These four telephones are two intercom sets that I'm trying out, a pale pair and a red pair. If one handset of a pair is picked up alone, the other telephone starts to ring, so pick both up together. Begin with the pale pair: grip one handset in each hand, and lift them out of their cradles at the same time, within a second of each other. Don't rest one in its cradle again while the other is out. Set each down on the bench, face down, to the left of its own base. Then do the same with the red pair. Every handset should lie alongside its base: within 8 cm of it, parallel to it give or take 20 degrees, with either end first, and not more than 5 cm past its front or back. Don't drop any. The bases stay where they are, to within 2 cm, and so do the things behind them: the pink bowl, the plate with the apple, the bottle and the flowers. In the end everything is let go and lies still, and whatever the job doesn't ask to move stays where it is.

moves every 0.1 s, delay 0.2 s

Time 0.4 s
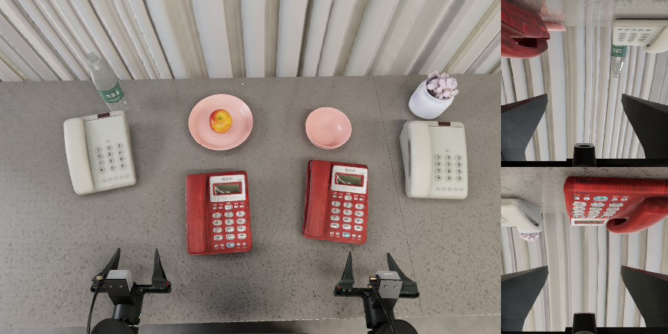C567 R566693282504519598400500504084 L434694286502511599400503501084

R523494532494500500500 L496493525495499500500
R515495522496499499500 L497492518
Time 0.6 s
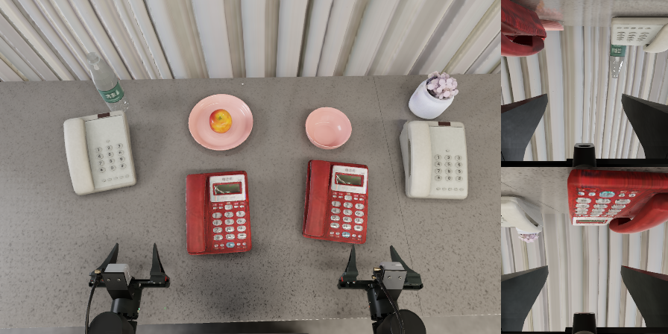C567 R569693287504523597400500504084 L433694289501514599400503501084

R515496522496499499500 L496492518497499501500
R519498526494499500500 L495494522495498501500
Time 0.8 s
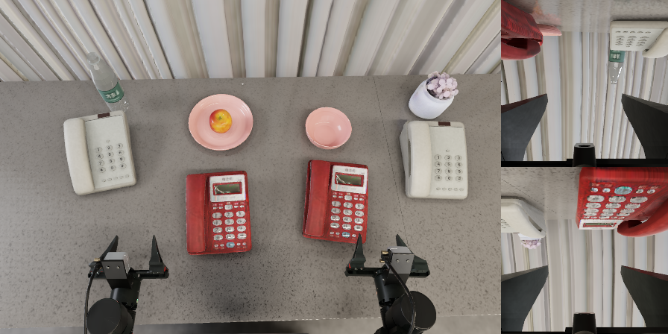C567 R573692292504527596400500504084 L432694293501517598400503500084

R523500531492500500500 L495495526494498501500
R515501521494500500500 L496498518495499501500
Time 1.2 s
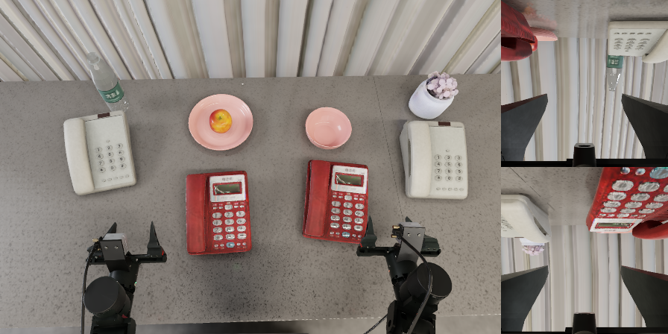C567 R579692302503534594400500504084 L431693300499524597400503498084

R524502530491500500500 L493498525493498501500
R516504520493500500500 L495499518495498501500
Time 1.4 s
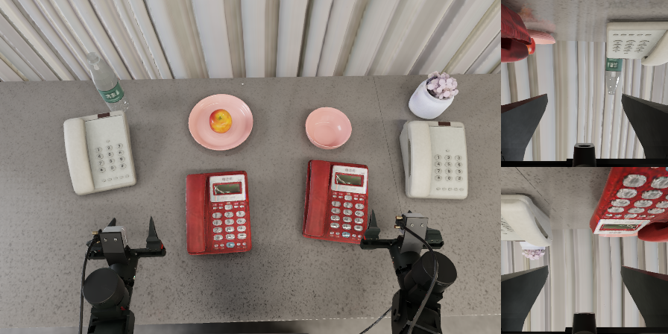C567 R583692307503539592400500503084 L430693304499528596400503498084

R516504520493500501500 L495499518495498501500
R519504525492500501500 L495498522494499500500
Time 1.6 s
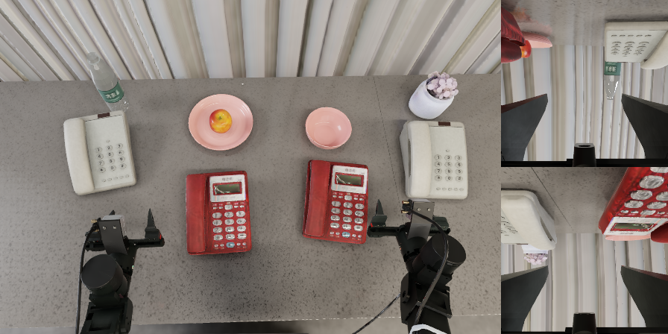C567 R586692311503543590400500503084 L429693307497532595400503496084

R524503530491500501500 L494498525493498500500
R516504520493500501500 L496500518494499501500
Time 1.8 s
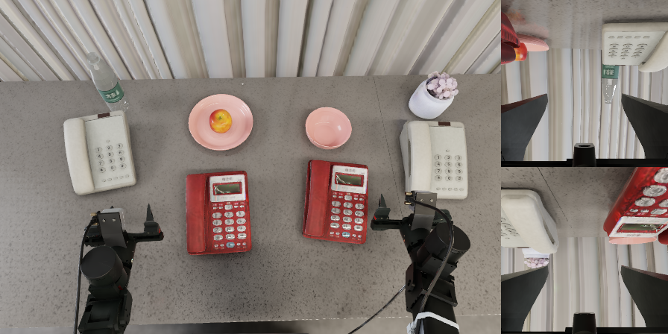C567 R590692316503547588400500504084 L428693311496535593400503495084

R516505519492500501500 L495500517494499501500
R520505524491500501500 L495500521493499501500
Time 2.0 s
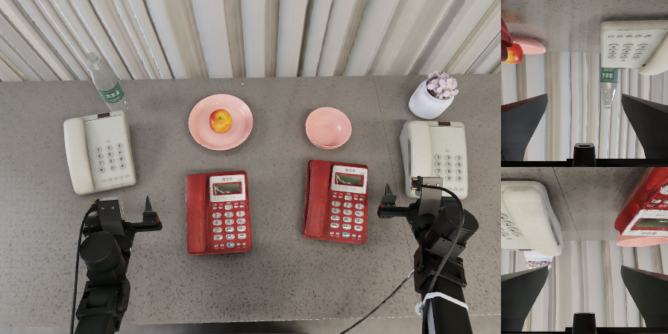C567 R593692321503551586400499504084 L427693315495539592400503494084

R524506529490500500500 L494499525493498500500
R517507518492500500500 L496500518494498500500
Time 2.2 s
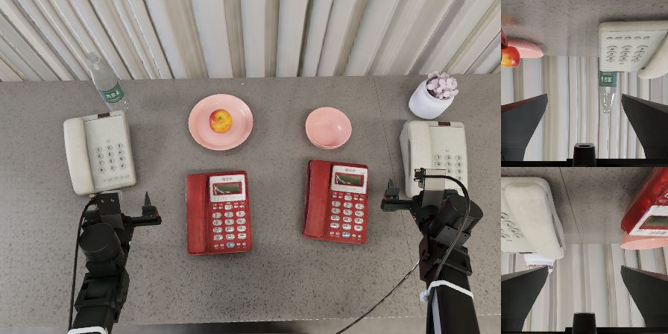C567 R596692326502554584400499503084 L426692318495543590400502493084

R517507518492500501500 L495500518494498500500
R522506524491501501500 L494500521493498500500
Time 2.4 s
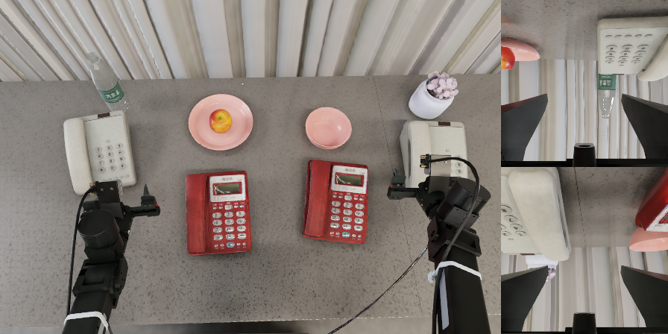C567 R599693331502559581400499503084 L425693322493547588400502492084

R525506527490501501500 L494500524493498500500
R517509518492501501500 L496502517494499500500
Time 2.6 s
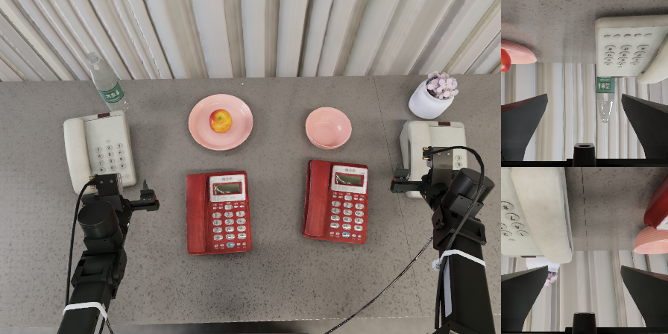C567 R603692336502562579400499503084 L424692326493550586400501491084

R514509514493500501500 L496501515495499500500
R514508514493500500500 L496500514496499500500
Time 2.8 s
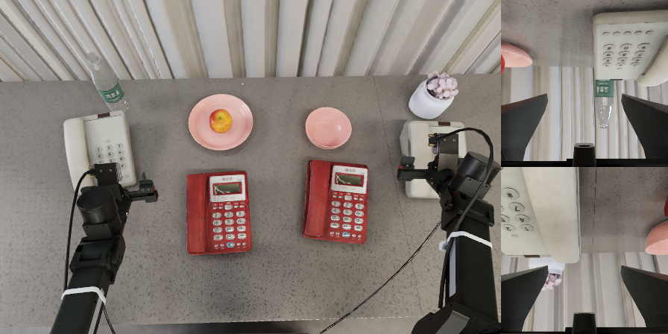C567 R606693340502565576400499504084 L423693329492554584401501490084

R514507513494500500500 L497500514496499500500
R512508509494501501500 L497501511496499500500
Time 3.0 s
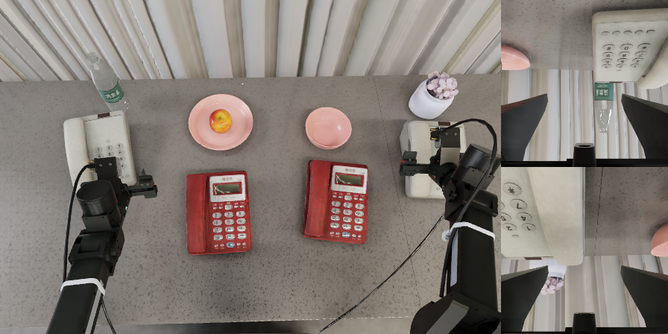C567 R608693344502567574400499503084 L423693332491556582401501489084

R511508507495501501500 L498501510497499500500
R509507506495501500500 L498501508
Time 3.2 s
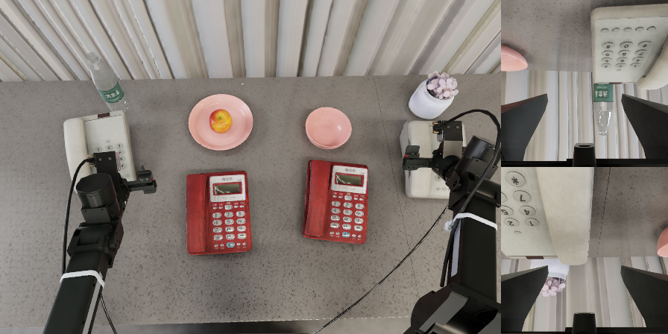C567 R610693346501570572400499503084 L422693333491558581401500489084

R508508505496500500500 L498500508498499500500
R507508505496500500500 L499500508
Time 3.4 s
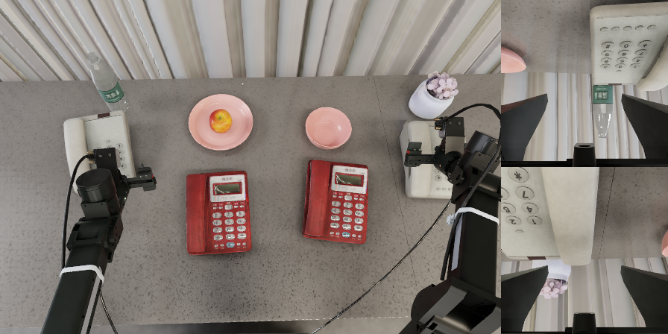C567 R612693347502571570400499504084 L422693334491559580401500488084

R507508505497500501500 L499500507
R507507505497501501500 L499501507498499500500
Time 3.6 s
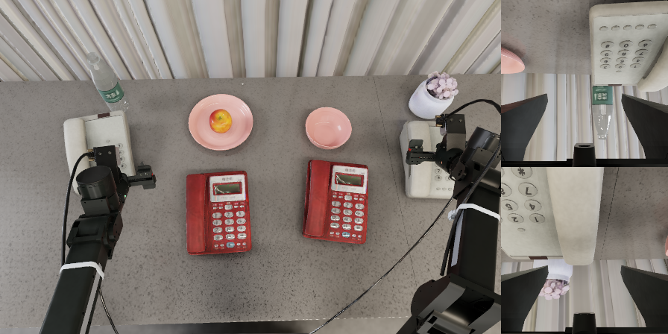C567 R612693349502572569400499503084 L421693336490560579401500488084

R506507503497501501500 L499500506
R504507500 L499500504
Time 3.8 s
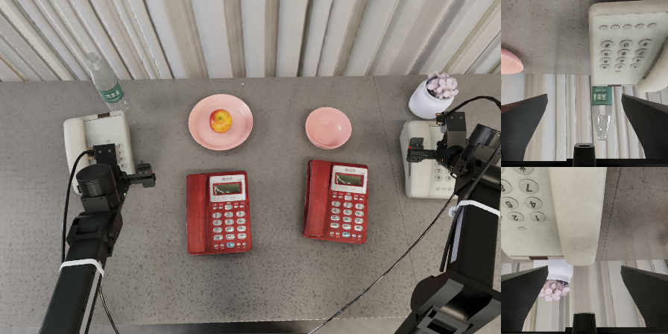C567 R613693350502573569400499503084 L421693336490561579401500487084

R503508499 L500501503
R503507500 L500500504
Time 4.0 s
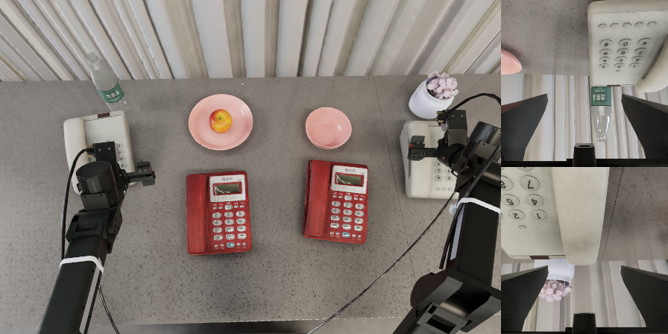C567 R614693350501573568400499504084 L421693336489561578401500487084

R503506500 L500500503
R503506500
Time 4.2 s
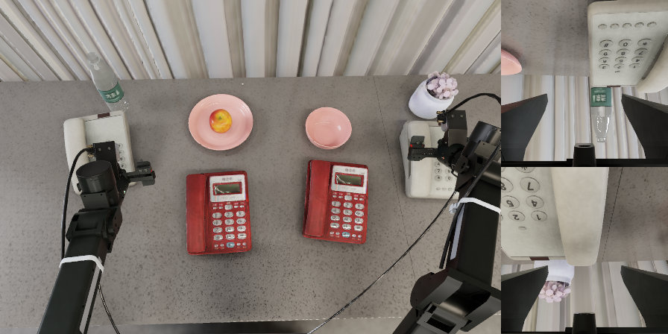C567 R614694350501573568400499504084 L421693337489562578401500487084

R503505499
R502503499
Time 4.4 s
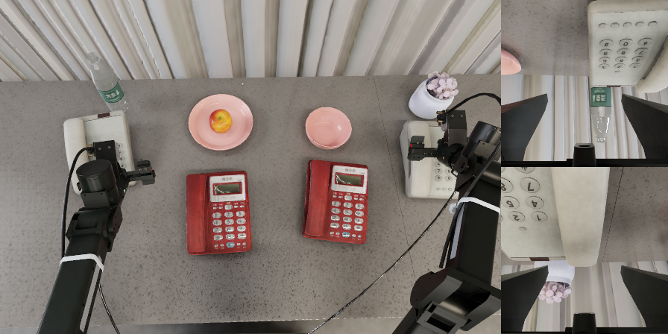C567 R614695350501574567400498504084 L421693337489562578401500487084

hold
hold
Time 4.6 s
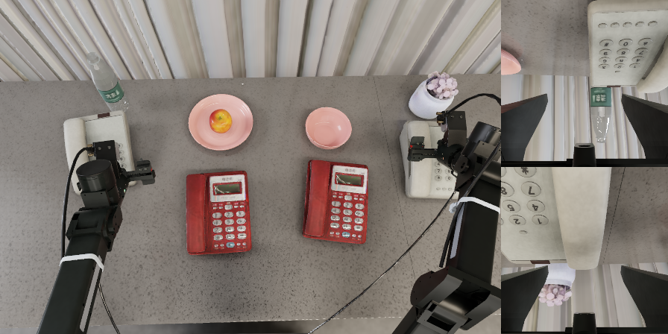C567 R614695350502574567400498504084 L421693337489562578401500487084

hold
R500502500 L486500506
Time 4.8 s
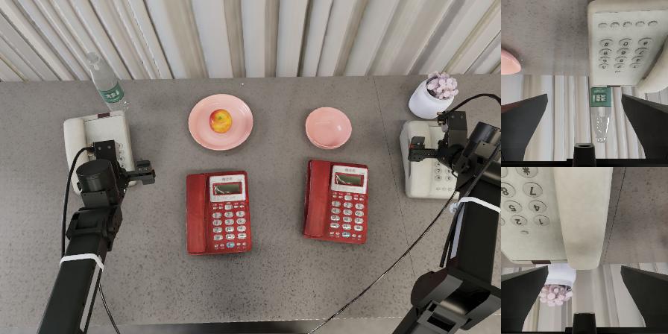C567 R614695350502574567400498504084 L421693337489562578401500487084

R500502500 L473501511500499500500
R500502500 L465503513
R500501499 L467503514499500500500
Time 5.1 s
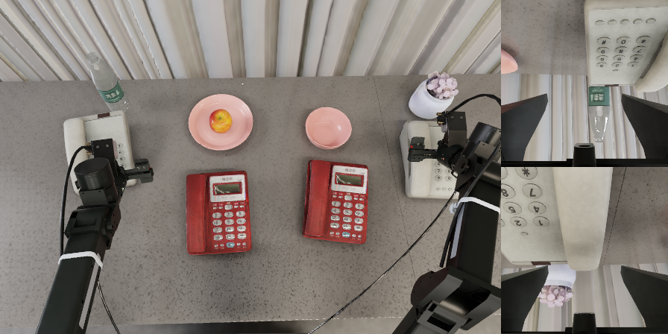C567 R614696350501574567400498504084 L415693339487561578401500484084

R500501499 L468503515499500500500
R501500499500500499500 L469503513
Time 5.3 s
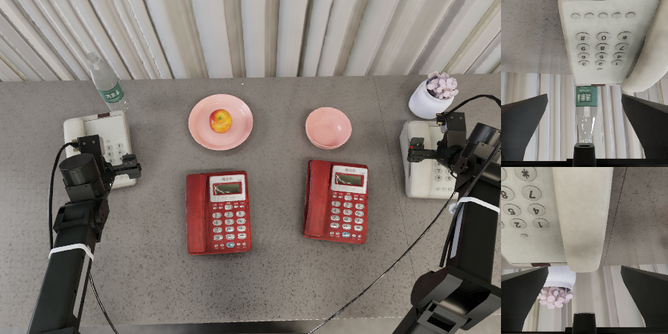C567 R614697350501575567400498504084 L408693342486561578401500483084

R501498499 L469504513499500500500
R501498499 L468504513
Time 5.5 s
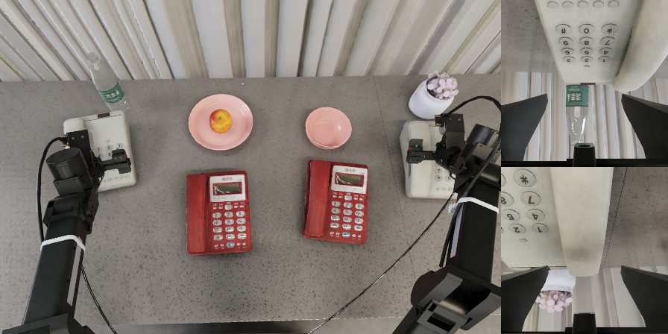C567 R614698349501575566400498504084 L402694345485562577402500481084

R500498499 L471504512499500500500
R500496499 L482503507
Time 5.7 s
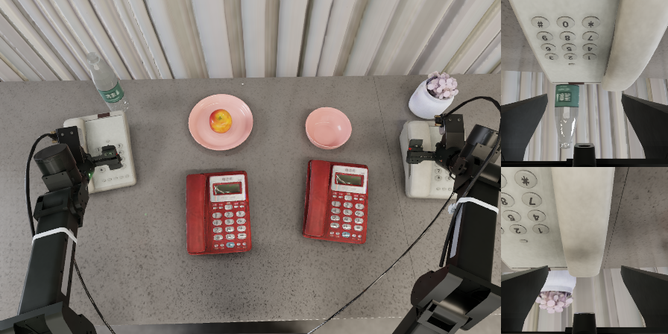C567 R614698349502575566400498504084 L395694348484562577402500480084

R501496499 L486503506
R501496499 L487503507
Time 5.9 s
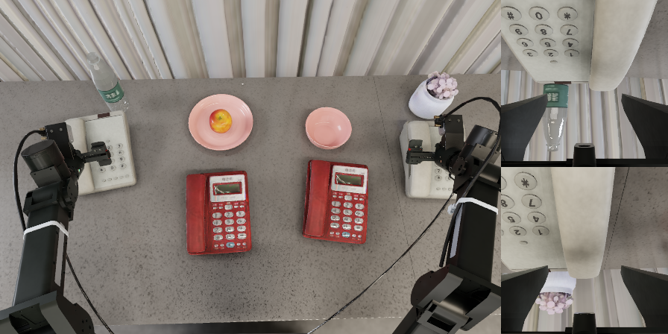C567 R614699349502575566400498504084 L390695349483562577402500479084

R501497500500500499500 L485504506
R500498500 L488504504499500500500
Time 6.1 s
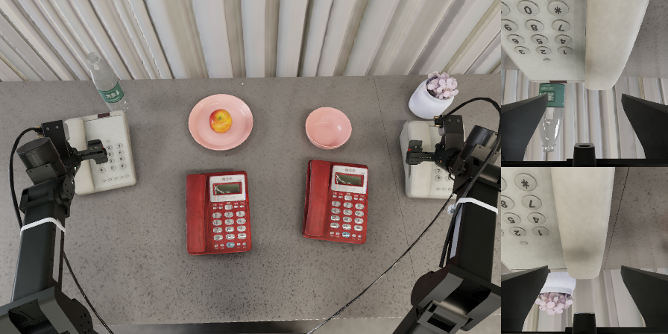C567 R614698349502575566400499504084 L388694351484562577402500480084

L492503504
L494502504
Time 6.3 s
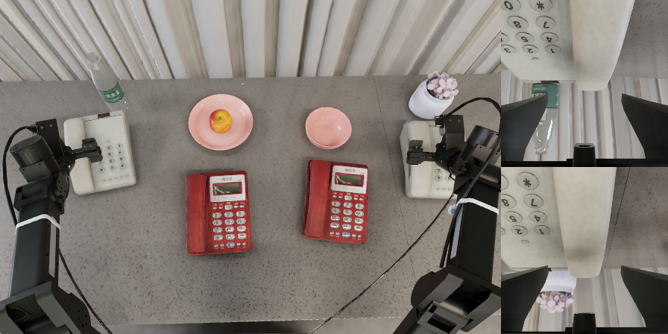C567 R615697349502575566400499505084 L384695352483562577402500479084

L494503503
R499501499 L494503502
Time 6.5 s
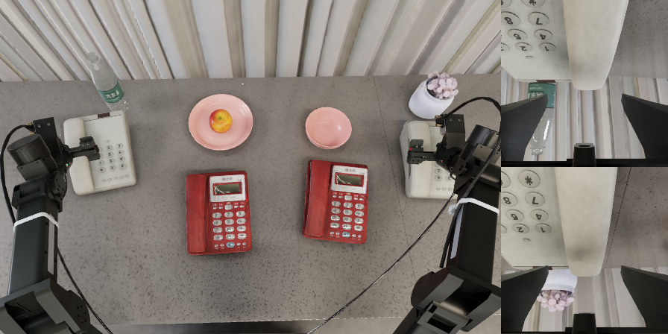C567 R615697349503575566400499505084 L384695353483562577402500479084

R499501499 L494503503
L495503503
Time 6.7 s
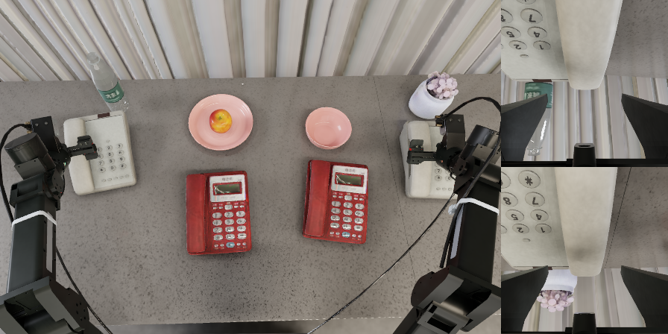C567 R615698349503575566400499505084 L382695353483562577402500478084

L498503501
L501503500
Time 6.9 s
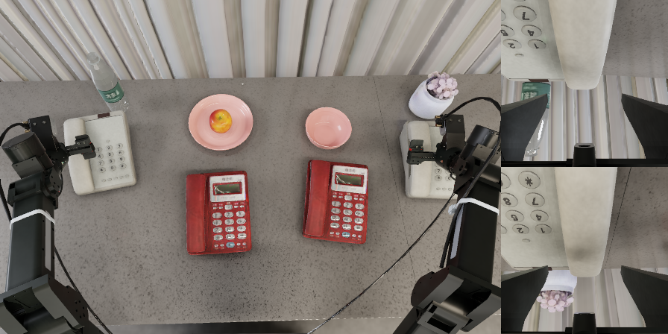C567 R615698349503575566400499504084 L381695354483562577402500478084

L502503500
L501503500
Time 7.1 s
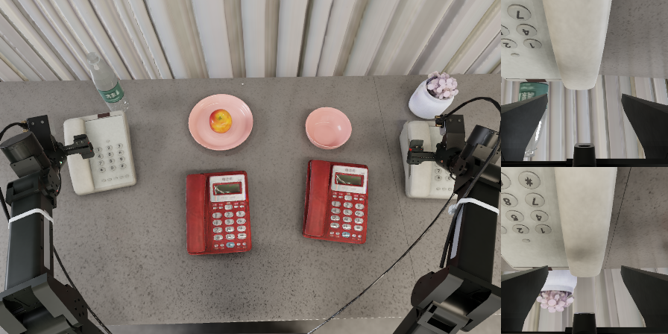C567 R615698349502575566400499504084 L380695354483562577402500478084

L501503500
L501502500
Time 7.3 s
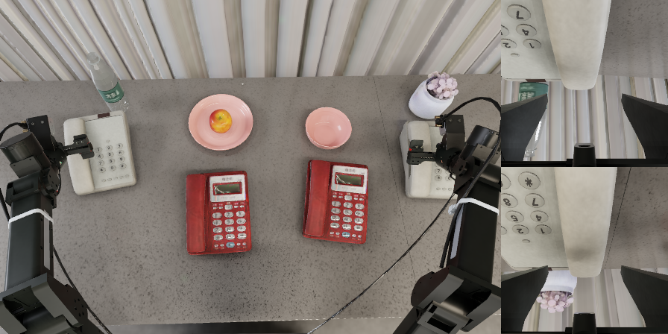C567 R615698349502575566400499504084 L380695354483562577402500479084

hold
hold
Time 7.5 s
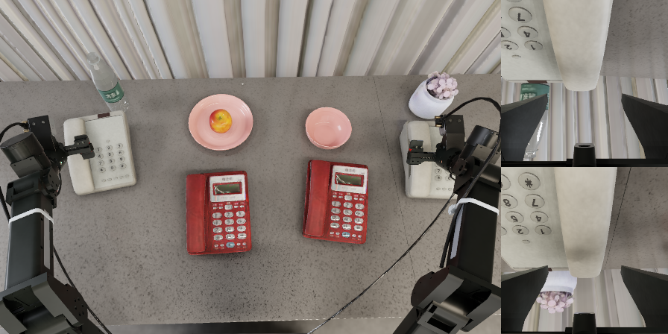C567 R615698349502575566400499504084 L381696354484562577402500479084

hold
R500503500 L500503500
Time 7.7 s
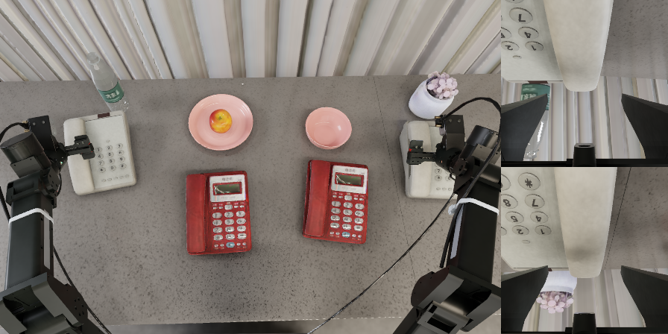C567 R615698349502575566400499504084 L381696354484562577402500480084

R500506500 L500506499
R500507501 L500508499
R500506502 L500508500
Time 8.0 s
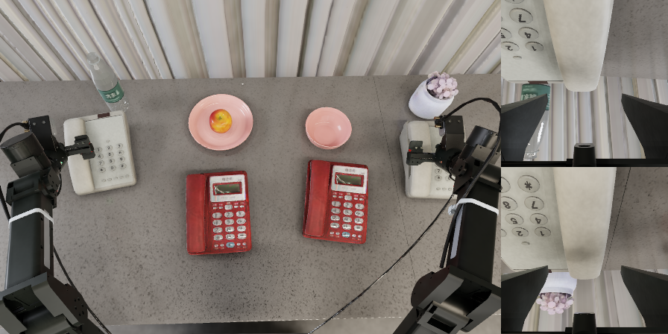C567 R614699348502576565400499504084 L381696354484562576402500480084

R500505502 L500507501
R500505502 L500508500
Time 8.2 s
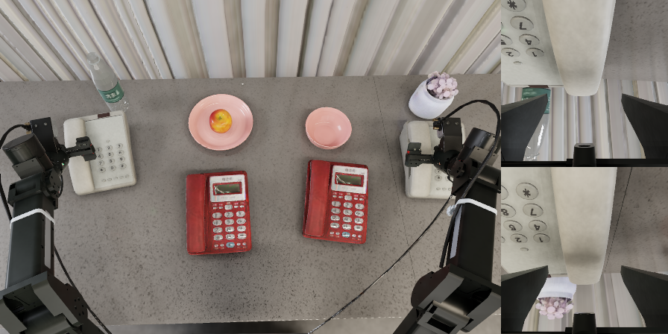C567 R614701348502576565400499504084 L381698353484563576402500480084

R501505502 L499509500500499500500
R501505502 L499508500
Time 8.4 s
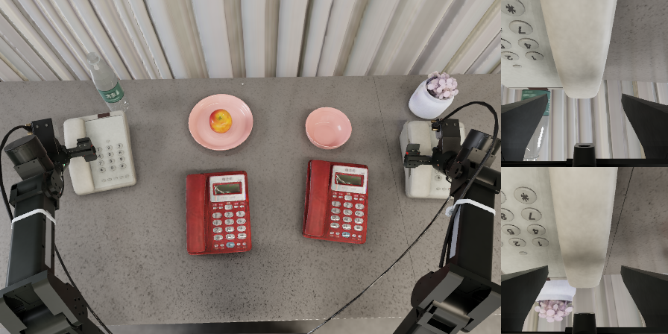C567 R614702348502576565400499504084 L381699353484563576402500480084

R501506502 L499508500
R501506502 L499508500
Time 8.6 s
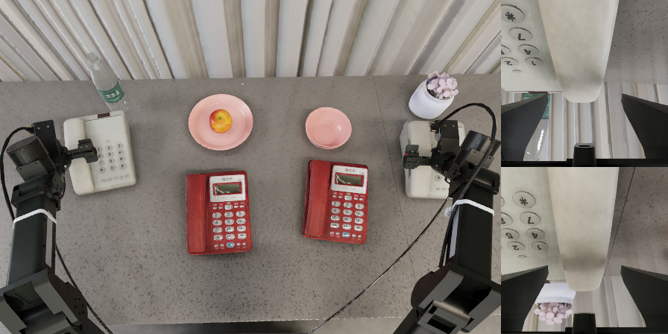C567 R614704348502576565400499504084 L381701353484563576402500480084

R501506502 L499508500
R500506502 L498508500
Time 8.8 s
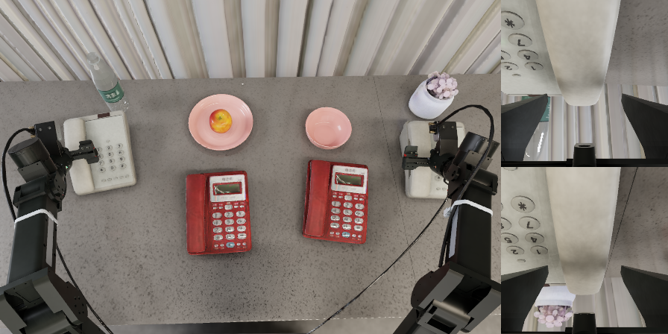C567 R614705348502576565400499504084 L381702353484563576402500480084

R500507502500500500500 L498507500
R501507502 L499506500
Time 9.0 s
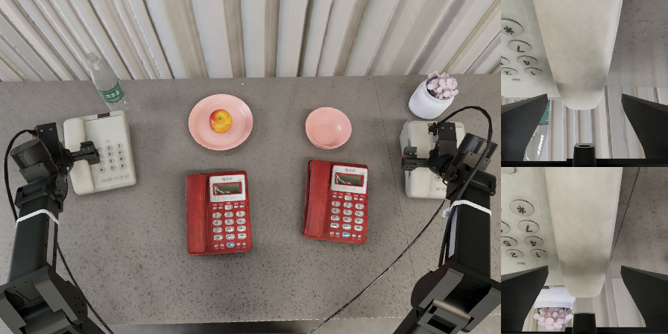C567 R614706348502576565400499504084 L381704353484563576402500480084

R501508502 L499505500
R501510502 L499505500
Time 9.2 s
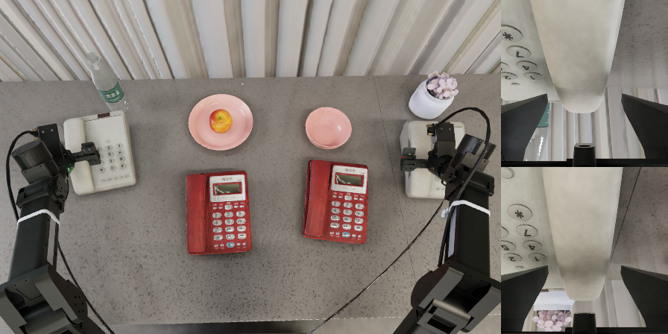C567 R614707348502576565400499504084 L381705353484563576402500480084

R501511501 L498504500
R501512501 L498502500
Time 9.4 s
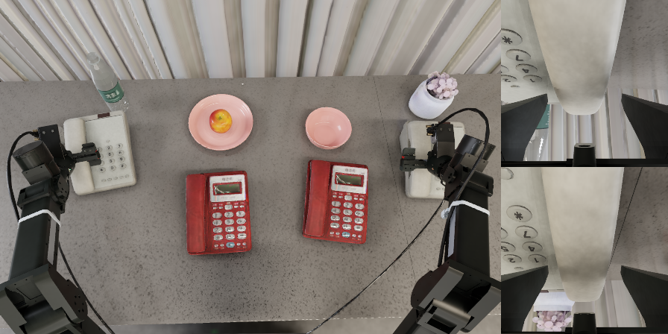C567 R614708348502575566400499504084 L381705353484563576402500480084

R501512502
R500500500 L500500500500500500500
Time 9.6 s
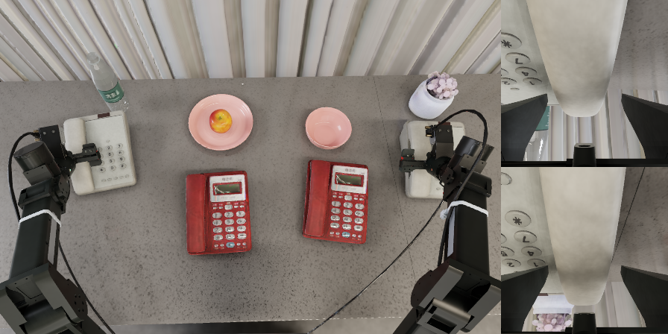C567 R614709348502575566400499504084 L381706353484563576402500480084

R500500500500500500500
hold
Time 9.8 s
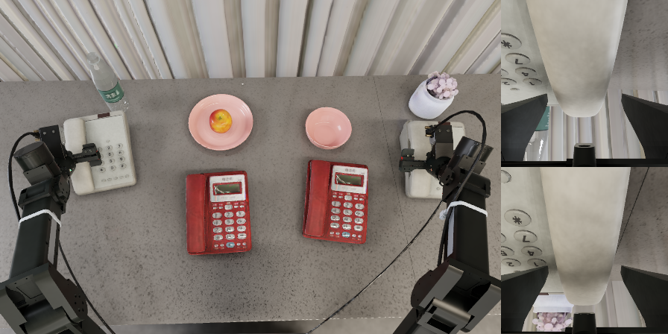C567 R614709349503575567400500504084 L381706353484563576402500480084

hold
hold
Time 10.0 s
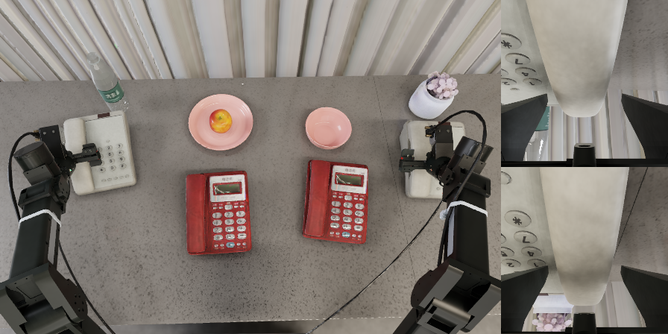C567 R614709348502575566400500504084 L381706353484563576402500480084

R500499500
R500496500
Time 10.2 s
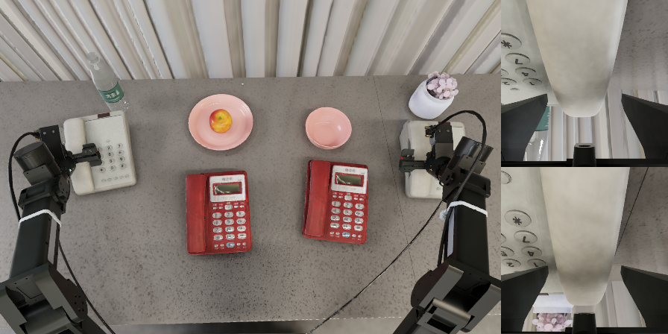C567 R614709348502575566400500504084 L381706353484563576402500480084

R500493500499501501500
R500492500 L500500500500499500500
R500495501500500501460 L500500500500499500460
R500500500499500501460 L499500500500499500460
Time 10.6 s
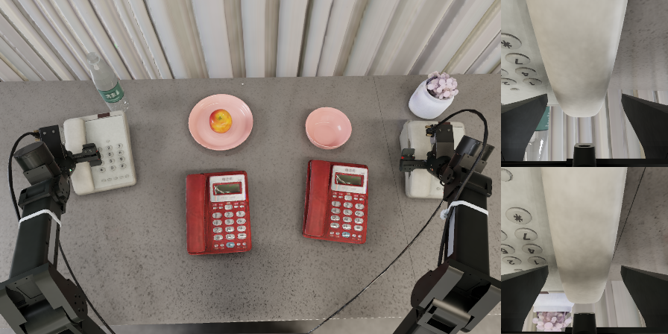C567 R614707349502575566400500504084 L381706353484563576402500480084

R500500500500500501460 L500500500500499500460
R500501500500500501460 L500500500500499500460
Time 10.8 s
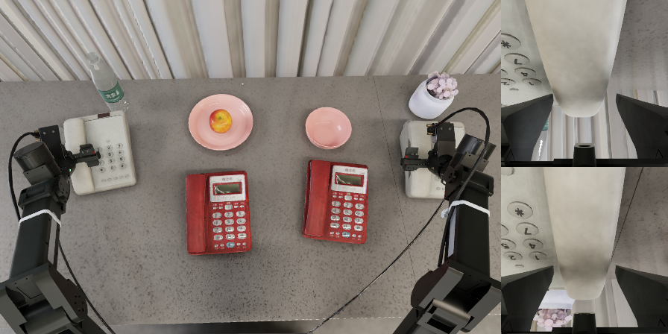C567 R614706348502575566400500504051 L381706353484563576402500480052

R500501501500500501460 L500500500500499500460
R500501501500500501460 L500500500500500500460
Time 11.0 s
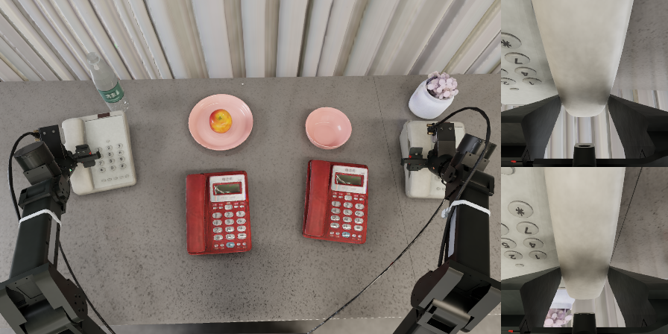C567 R614706348502575566400499504051 L381706353484563576402500479052

hold
L500501500
